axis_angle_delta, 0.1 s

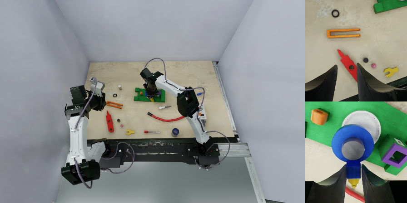R 374 20 59, 23 16 -96, 34 -94 -7, 22. L 241 303 220, 69 -24 -68, -35 -94 -2, 33. Camera -163 8 966, 48 0 -88, -1 -100 -1

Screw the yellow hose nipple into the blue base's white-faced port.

right position: 1.0 -0.7 -1.0; rotation: -0.74 -0.67 -0.12 4.1; gripper: 0.9
left position: -0.3 0.0 -0.4; rotation: -0.52 0.79 0.32 1.9; gripper: 3.3
